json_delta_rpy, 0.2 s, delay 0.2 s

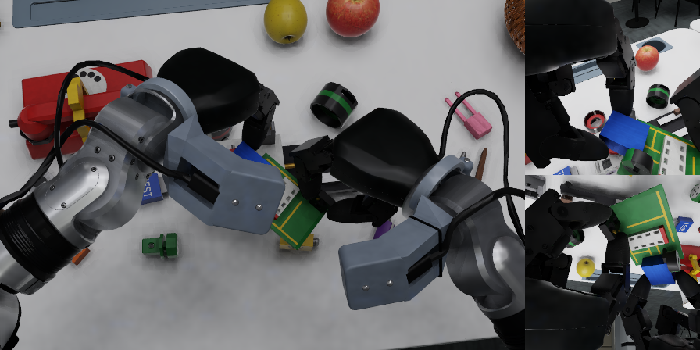R 245 -48 159, -3 33 -94, 67 70 23, 18, tips 5 72 126, 4 97 121, -41 42 60. L 290 37 180, -20 -7 -98, -63 78 7, 30, tips 5 -66 119, 1 -110 126, -40 -49 61. Camera 54 30 776, 34 -3 -94, -8 -100 0

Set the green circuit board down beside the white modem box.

{"right": {"rotation": {"roll": 0.1, "pitch": -0.1, "yaw": 0.0}, "grip": 0.04}, "left": {"position": {"x": 0.4, "y": 0.0, "z": 0.3}, "grip": 0.15}}
